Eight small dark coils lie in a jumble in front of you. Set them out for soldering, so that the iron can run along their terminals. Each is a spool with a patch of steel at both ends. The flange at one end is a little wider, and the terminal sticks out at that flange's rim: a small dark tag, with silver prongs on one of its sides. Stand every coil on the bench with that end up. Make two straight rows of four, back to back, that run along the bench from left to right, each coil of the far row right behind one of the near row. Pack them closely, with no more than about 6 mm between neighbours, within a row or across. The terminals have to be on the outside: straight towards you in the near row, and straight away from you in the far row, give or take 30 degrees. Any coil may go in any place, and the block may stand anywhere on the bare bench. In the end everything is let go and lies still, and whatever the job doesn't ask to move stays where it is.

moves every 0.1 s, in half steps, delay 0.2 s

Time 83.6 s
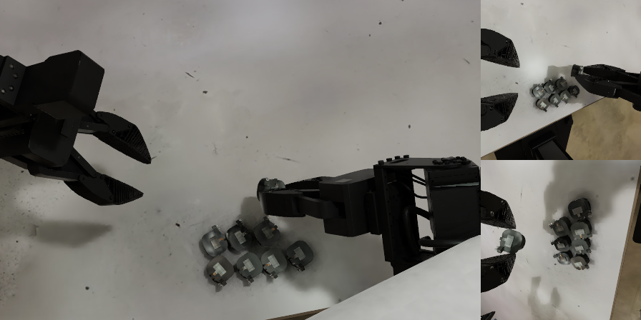C572 R514683298446580526417452472035e631606275 L473669297562578490488497401036e398585234

R518538477453566462490 L445520465500474474500
R514534474462564461490 L480504487502490488500
R514534476468564460490 L489508492
R505524481478544472490e420538518
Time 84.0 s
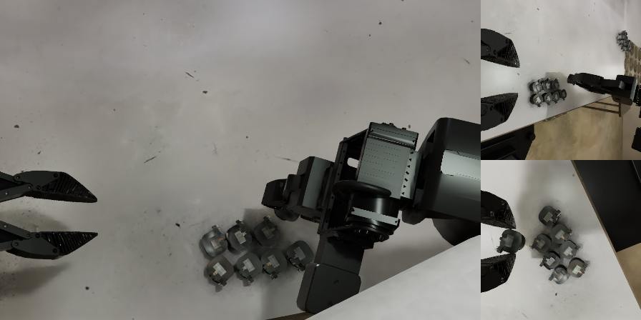C572 R520691294485599509409483538035e615616283 L460672287581557509511500401036e392592209

R502518488489526482490
R502508498497514491490
R500504498
hold
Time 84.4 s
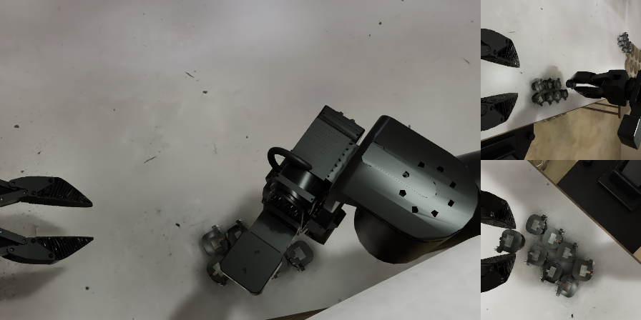C572 R521695291501600500420501559035e602621286 L460672286581557508511500401036e392592209

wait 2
R500504498498490500490
R498508498498482502490
R499512504500490502490
R501514504
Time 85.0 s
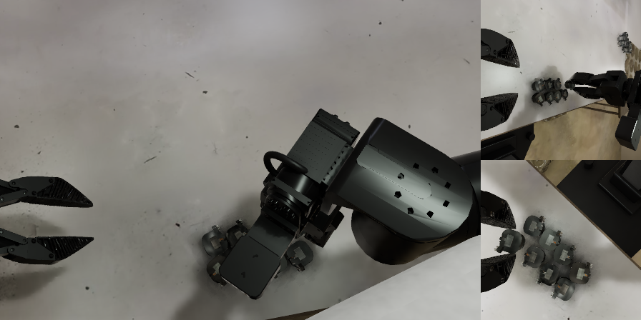C572 R521696290501600499416501554035e602621286 L460672286581557508511500401036e392592209

R500516500e497490508
R500518500e496488510
R501514504
R502512502
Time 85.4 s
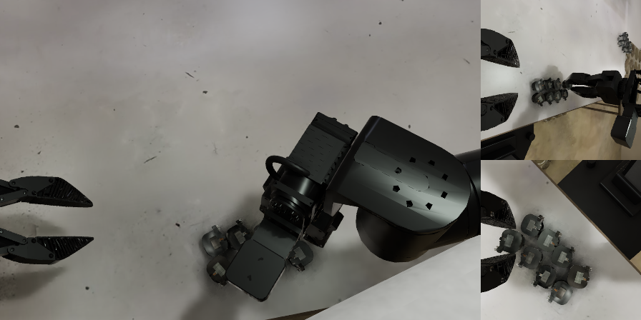C572 R521699291500600499415501553035e602621287 L460672286581557508511500401036e392592209

R500514500
R500516498
R500514498
R498510498
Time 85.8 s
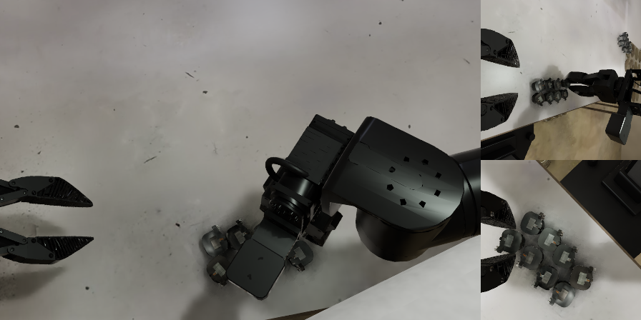C572 R521702291500600499415501553035e602621287 L460672286581557508511500401036e392592209

R498504498
hold
hold
hold
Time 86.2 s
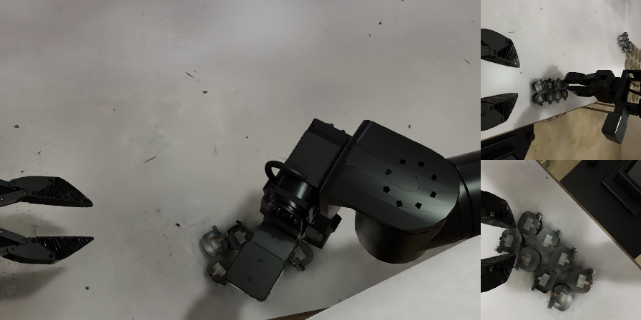C572 R521703291500600499415501553035e602621287 L460672286581557509511500401036e392592209

R498502500
R498504500
R498502500500500500514
R500500502500500500505
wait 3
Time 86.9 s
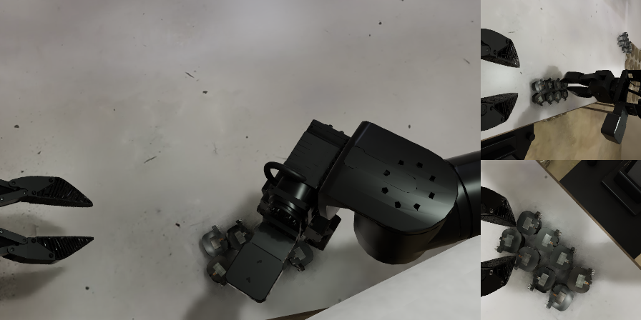C572 R521703291500600499415501553041e602621287 L460672286581557509511500401036e392592209

hold
R500498500
R500496500
R500476500
R500456500
R504446503499500506500
R510446504498500512500
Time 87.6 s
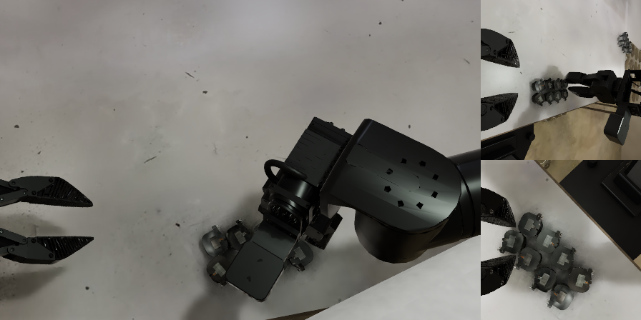C572 R521699291501600499415501553040e605620286 L460672286581557509511500401036e392592209

R535442512495500532500
R556438517492500549500e667446420
R562452518491504541500
R546466514496504528500
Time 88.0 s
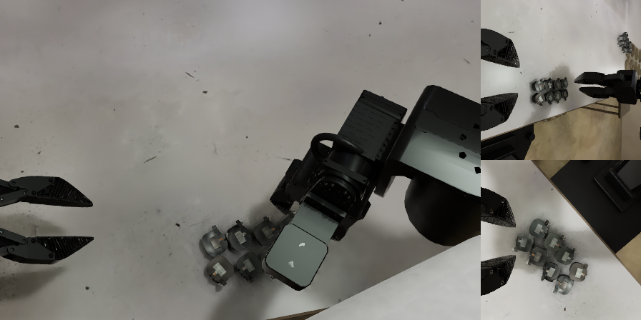C572 R527688292479598494416484552040e619614281 L460672286581557509511500401036e392592209

R521484505498502514500
R508496501
hold
hold
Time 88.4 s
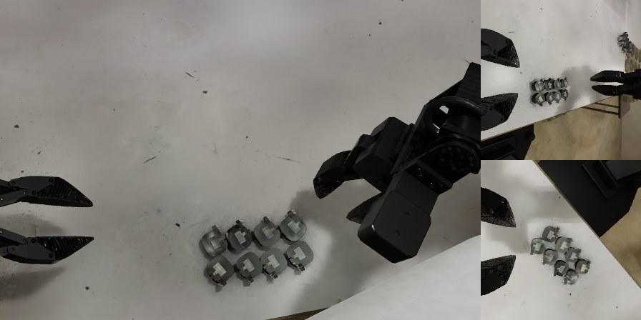C572 R532683294467594493419475554040e634607271 L460672286581557509511500401036e392592209

hold
hold
hold
hold
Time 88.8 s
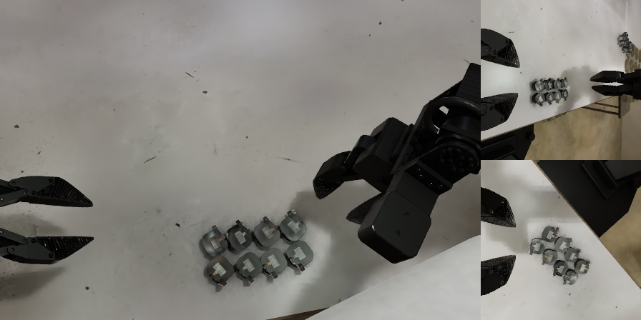C572 R532683294467594493419475554040e634607271 L460672286581557509511500401036e392592209

hold
hold
hold
hold
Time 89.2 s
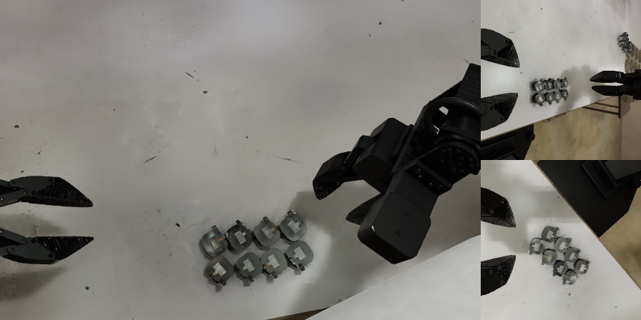C572 R532683294467594493419475554040e634607271 L460672286581557509511500401036e392592209

hold
hold
hold
hold
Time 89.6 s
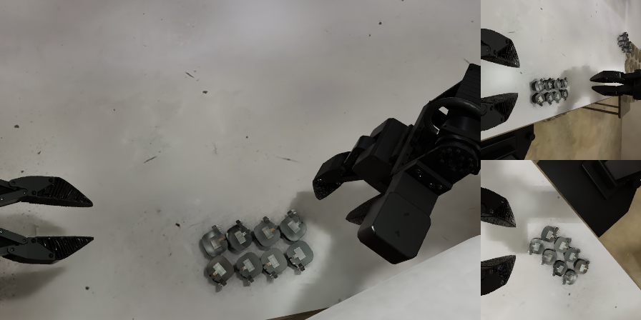C572 R532683294467594493419475554040e634607271 L460672286581557509511500401036e392592209

done
